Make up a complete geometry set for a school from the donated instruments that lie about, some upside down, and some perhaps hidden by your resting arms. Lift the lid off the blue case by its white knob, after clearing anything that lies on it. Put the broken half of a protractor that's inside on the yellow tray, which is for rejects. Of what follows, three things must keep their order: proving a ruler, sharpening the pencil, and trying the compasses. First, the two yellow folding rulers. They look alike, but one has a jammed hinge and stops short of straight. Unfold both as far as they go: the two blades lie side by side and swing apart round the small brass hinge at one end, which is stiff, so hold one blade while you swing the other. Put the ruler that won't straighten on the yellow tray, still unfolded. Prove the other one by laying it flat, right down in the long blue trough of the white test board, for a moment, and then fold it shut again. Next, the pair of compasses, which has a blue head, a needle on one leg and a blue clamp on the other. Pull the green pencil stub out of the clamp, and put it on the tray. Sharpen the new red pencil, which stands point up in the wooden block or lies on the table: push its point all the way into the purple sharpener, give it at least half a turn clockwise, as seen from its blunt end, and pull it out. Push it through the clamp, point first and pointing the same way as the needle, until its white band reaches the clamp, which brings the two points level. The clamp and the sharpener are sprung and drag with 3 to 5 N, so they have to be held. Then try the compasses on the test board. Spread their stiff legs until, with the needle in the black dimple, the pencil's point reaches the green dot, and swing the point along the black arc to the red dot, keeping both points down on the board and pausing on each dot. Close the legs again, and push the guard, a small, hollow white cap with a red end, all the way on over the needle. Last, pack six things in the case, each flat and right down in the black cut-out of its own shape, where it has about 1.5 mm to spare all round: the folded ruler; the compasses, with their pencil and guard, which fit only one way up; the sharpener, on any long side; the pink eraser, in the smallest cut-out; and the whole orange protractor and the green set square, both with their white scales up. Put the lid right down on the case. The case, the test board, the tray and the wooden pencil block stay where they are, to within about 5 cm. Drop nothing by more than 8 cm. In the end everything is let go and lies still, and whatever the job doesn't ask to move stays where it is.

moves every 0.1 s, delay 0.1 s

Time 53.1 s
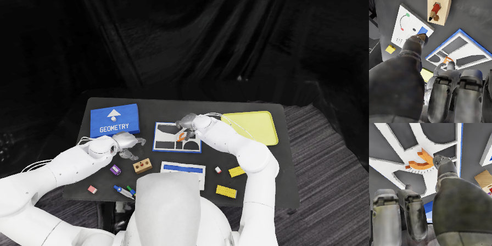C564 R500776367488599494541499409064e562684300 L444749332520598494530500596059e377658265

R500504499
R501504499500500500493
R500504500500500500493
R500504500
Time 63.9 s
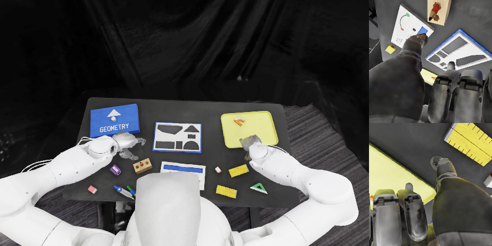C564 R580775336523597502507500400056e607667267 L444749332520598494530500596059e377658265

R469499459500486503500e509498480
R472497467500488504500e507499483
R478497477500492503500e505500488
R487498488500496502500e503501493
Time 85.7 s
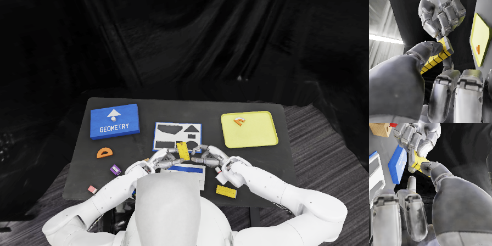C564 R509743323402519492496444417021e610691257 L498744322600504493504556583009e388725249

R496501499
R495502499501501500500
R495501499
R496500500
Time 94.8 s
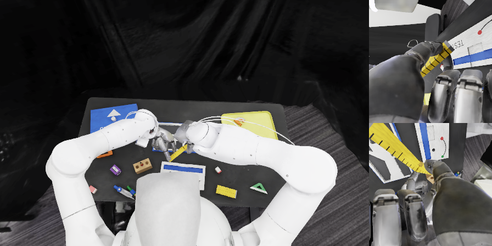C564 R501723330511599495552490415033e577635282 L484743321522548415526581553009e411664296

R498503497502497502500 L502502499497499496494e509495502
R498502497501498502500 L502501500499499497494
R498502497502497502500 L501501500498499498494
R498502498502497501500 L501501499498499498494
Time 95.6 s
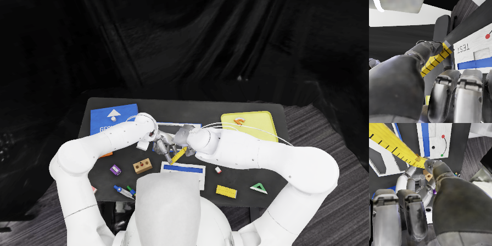C564 R499725328507600502559497419033e579636282 L485746318527539412531583547009e412667297

R498502498501498502500 L501501500499499498494e509493502
R498502498501498501500 L501500501499499498494
R498502498501498501500 L500500501498499498494
R498501498502498501500 L500501500499499498494
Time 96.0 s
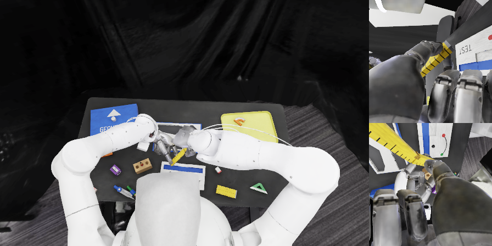C564 R499725327505600504561500421033e580637282 L486747318528536411533583544009e414668298

R498501497502498501500 L501500500499499498494
R498501498501498501500 L501500501499500498494
R499502498501498501500 L501500501499500498494e509495502
Le509492502
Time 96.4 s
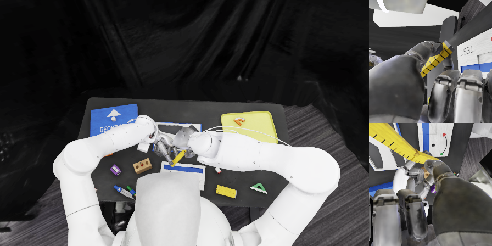C564 R498726326504600506563503423033e580637282 L487748317529532410536584542009e414670298

L500499503
L499498503
L499498503
L499498503
L499498503
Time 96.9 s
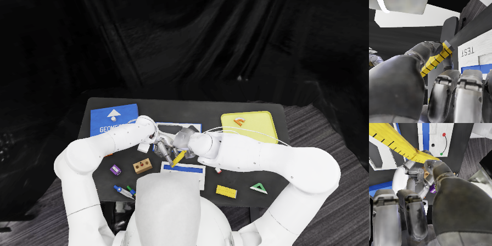C564 R498726326503600507564503423033e580637282 L487748316530532410536584541009e415669299

L500499502
hold
hold
hold
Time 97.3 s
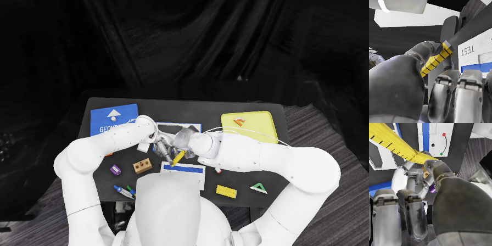C564 R498726326503600507564503423033e580637282 L487747317530532410536583542009e416668299

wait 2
R500504501500500500494
R500509501500501500494
R501510501
R501508501499500500500
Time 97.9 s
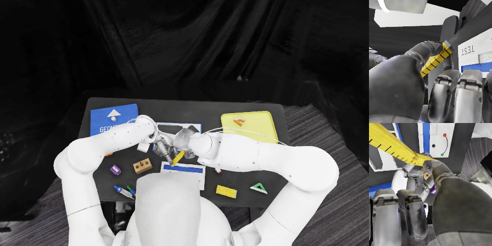C564 R498729326503600507563503423029e580638283 L487747317530532410536583542009e416668299

R500507501
R500506500
R501505500499501499500
R501505501
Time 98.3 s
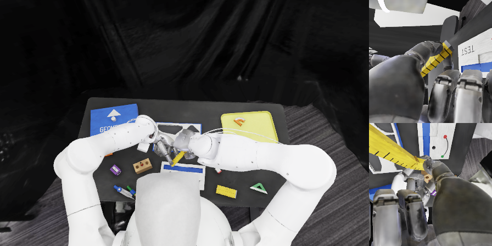C564 R498732326503600506563502422029e579640284 L487747317530532410536583542009e416668299

R500506501
R500505500
R500504500
R500504500
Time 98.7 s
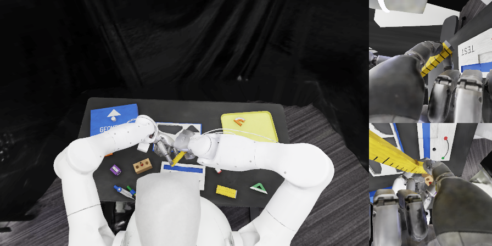C564 R498734326504600505563501422029e579641285 L487747317530532410536583542009e416668299

R500504501
R500503501
R501503500
R501503500499501499500
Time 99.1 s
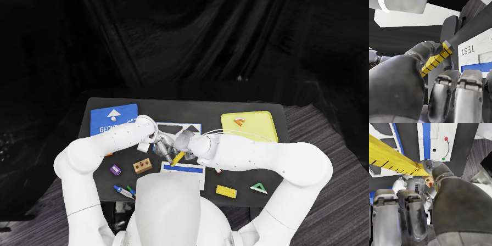C564 R499735327504600505563501422029e578641286 L487747317530532410536583542009e416668299

R500503501
R500503500
R500503500500500500493
R499503500500500500493
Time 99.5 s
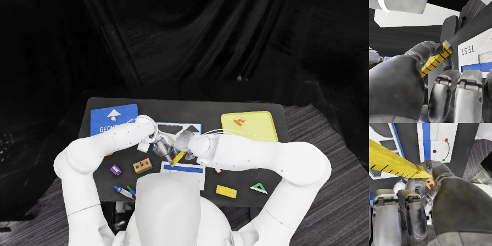C564 R499737327505600504562500421027e578642286 L487747317530532410536583542009e416668299

R499503500
R499503500
R499502500
R500501500500500500487
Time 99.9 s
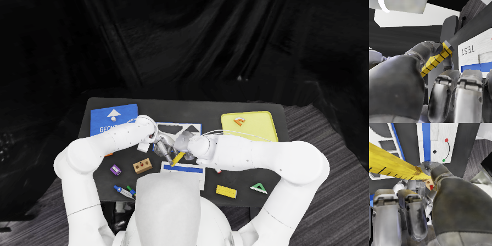C564 R498738327505600504562500421022e577642287 L487747317530532410536583542009e416668299

R500500500500500500487
R500500500500500500492
R500500500500500500493
R500500500500500500493
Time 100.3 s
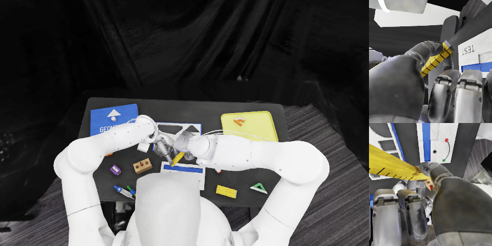C564 R498738327505600504562500421019e577642287 L487747317530532410536583542009e416668299

hold
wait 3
L500500500500500500517
L500500500500500500517
L500500500500500500511
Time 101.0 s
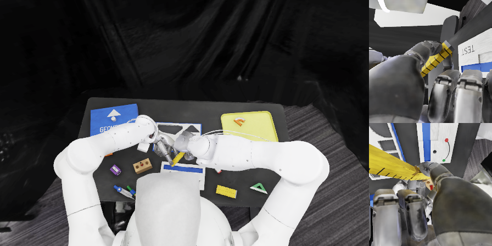C564 R498738327505600504562500421018e577642287 L487747317530532410536583542015e416668299

hold
hold
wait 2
L498498505
L496496511
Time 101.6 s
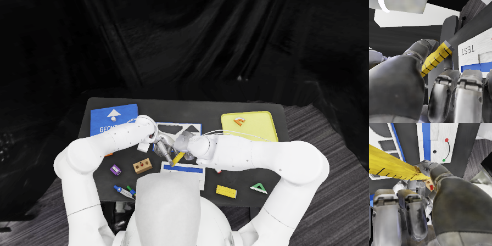C564 R498738327505600504562500421018e577642287 L486747318530532410536583542021e416668299

L497496511
L497496510
L497496511
L497496511
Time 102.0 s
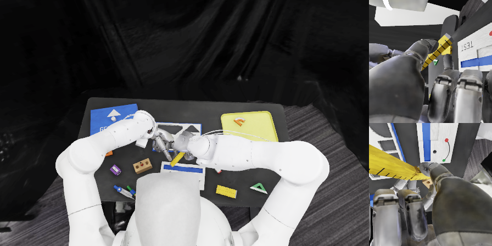C564 R498738327505600504562500421018e577643287 L484745323530533410536583542021e417669299

R505502502500501501490 L498498507
R510505504500502502490 L499499504
R511505505499502502490 L499498504
R511505505499503502490 L499498504
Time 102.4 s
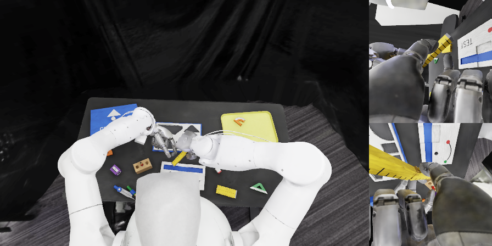C564 R501739328503600504560501420018e579644287 L483744326530533410536583542021e418670299

R512505505499503503490 L499499504
R512505505499503503490 L499499504
R511505505500503502490 L499498504
R509504505500502502490 L499499503
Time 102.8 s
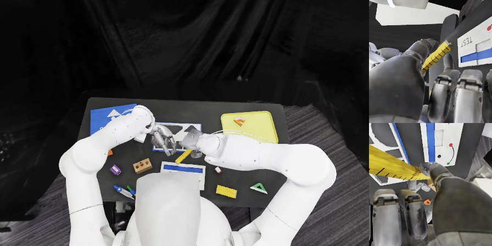C564 R506742330500600502557502418018e583646285 L483744328530533410536583542021e419670300

R510504505499502502490 L500500501
R511505505499502502490
R511505505500502502490
R511505505500503503490
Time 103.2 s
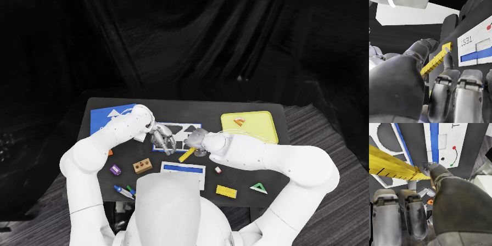C564 R511744333497600501554503416018e586648284 L483744328530533410536583542021e419670300

R511505505499503503490
R512505505499502502490
R512504505499502502490
R509504504499502502490
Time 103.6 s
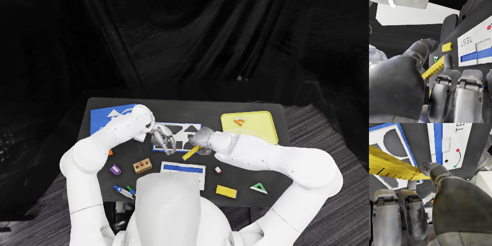C564 R516746335494600500551503414018e589650283 L483744328530532410536583542021e419670300

R509504504500503502490
R511505504500503502490
R512505505499503502490
R511505505499502503490
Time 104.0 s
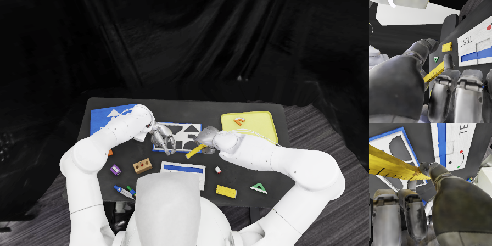C564 R520748337491600500547504412018e592652281 L483744328530532410536583542021e419670300

R511505505499502503490
R512505505499503502490
R511505505500503502490
R509504504500502502490
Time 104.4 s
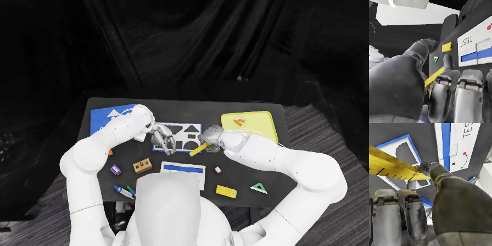C564 R525750339488599499543504410018e594654280 L483744328530532410536583542021e419670300

R510504504499502502490
R511505505499503502490
R511505505499503503490
R511505505500502503490
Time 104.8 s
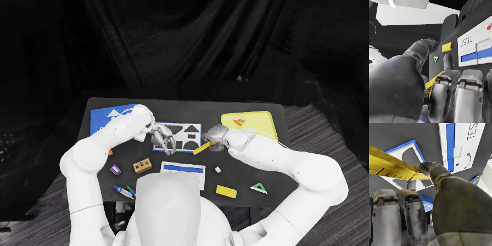C564 R530752341485599498540505408018e596656279 L483744328530532410536583542021e419670300

R511505505500503502490
R511505505499503502490
R511505505499502503490
R510504504499502502490
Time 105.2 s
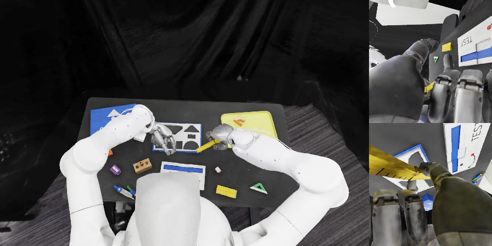C564 R535755344481598498536505407018e597658278 L483744328530532410536583542021e419670300

R510504504499503502490
R511504505500503502490
R511505505500502502490
R511505505499502503490
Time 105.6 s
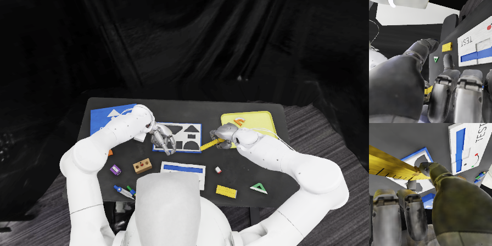C564 R540757346478598498532505406018e598660278 L483744328530532410536583542021e419670300

R511505505499503503490
R511505505499503502490
R511504505499503502490
R509504504500502502490
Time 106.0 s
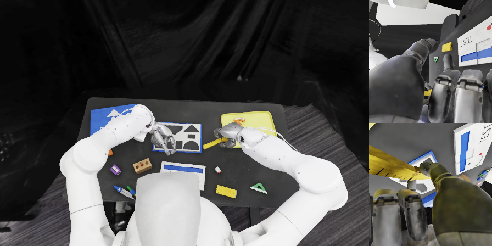C564 R545759348475597497528504404018e599663278 L483744328530532410536583542021e419670300

R509504504500502502490
R511504505499503503490
R511505506499503503490
R511505505500503502490
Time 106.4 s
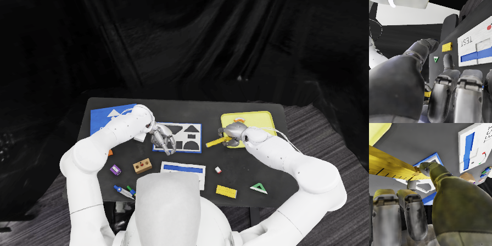C564 R549761350472596497525504403018e599665277 L483744328530532410536583542021e419670300

R511504505500502502490
R511505505499502503490
R511505505499503503490
R509504505500503502490
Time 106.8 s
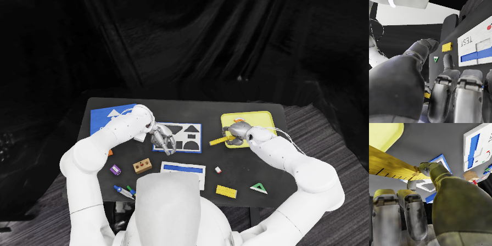C564 R554763353468595497521504402018e600668278 L483744328530532410536583542021e419670300

R509504505500502502490
R511504505499502502490
R511505505499503502490
R511505505500503502490
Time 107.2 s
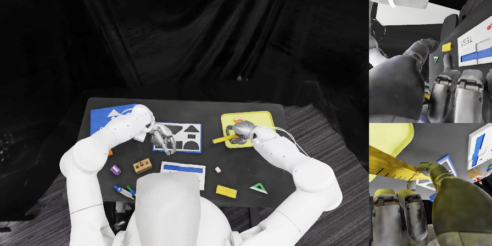C564 R559765355466594498517504401018e599670278 L483744328530532410536583542021e419670300

R511505505500502502490
R511505505499502503490
R510505505499503503490
R509504504500502502490
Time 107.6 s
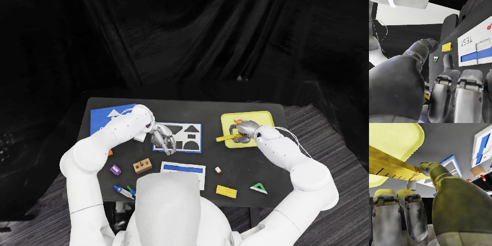C564 R564767357462593498513503401018e599674279 L483744328530532410536583542021e419670300

R509504504500502502490
R510504505499503502490
R511505505499503502490
R511505505500502502490e500513498
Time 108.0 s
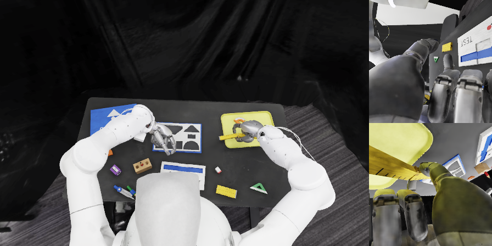C564 R569769359460591499509503400018e598677279 L483744328530532410536583542021e419670300

R511505505499502502490e500514498
R512505505499503503490
R510505505500503503490
R508505504
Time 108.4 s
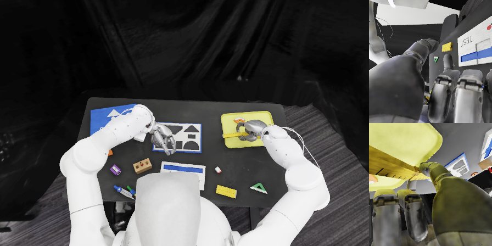C564 R574772362456590500505502400018e598682279 L483744328530532410536583542021e419670300

R507504504499502502490
R508503504499502502490
R507503503500501501490
R506503503500502502490
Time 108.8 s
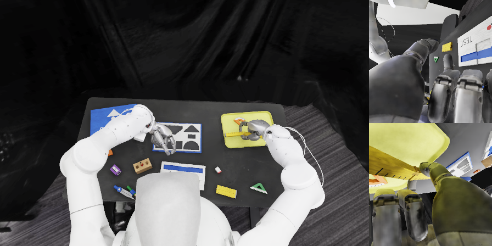C564 R577773364455589500502501400018e596685281 L483744328530532410536583542021e419670300

R505503503
R505502502
R504502502499501501490e500510497
R504502502e500511497
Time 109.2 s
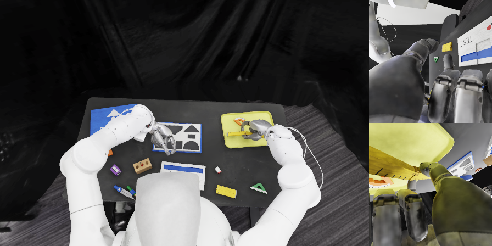C564 R580774365453588500500501400018e595688281 L483744328530532410536583542021e419670300

R505502502500502501490
R503501502
R502501502
R502501502500501501490
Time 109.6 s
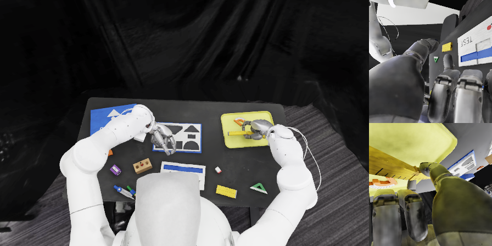C564 R582775365452588501498500400018e595692280 L483744328530532410536583542021e419670300

R502501501
R502501501e501512494
R503501501500500501490e501513493
R504502501
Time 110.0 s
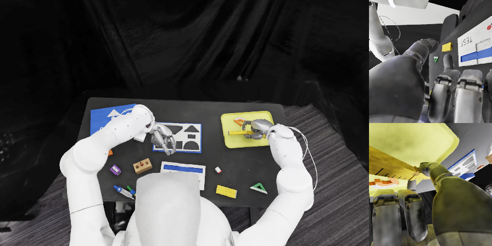C564 R582776366452588501498500400018e594695279 L483744328530532410536583542021e419670300

R503501501500501501490
R502501501
R502501501
R502501502499500502490
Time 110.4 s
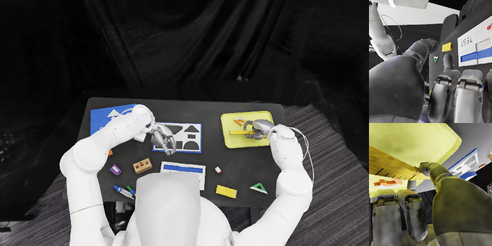C564 R584776367451587502496500400018e594698278 L483744328530532410536583542021e419670300

R503501502
R502501501
hold
hold
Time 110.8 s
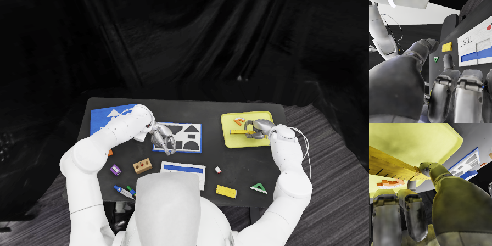C564 R585776367451587502495499400018e594700277 L483744328530532410536583542021e419670300

hold
hold
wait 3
R500504500500500500490
R500507500
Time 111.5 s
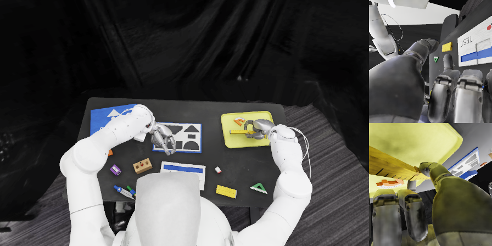C564 R584777367451587502495499400018e594701277 L483744328530532410536583542021e419670300

R500507500
R500506500
R500505500
R501505500
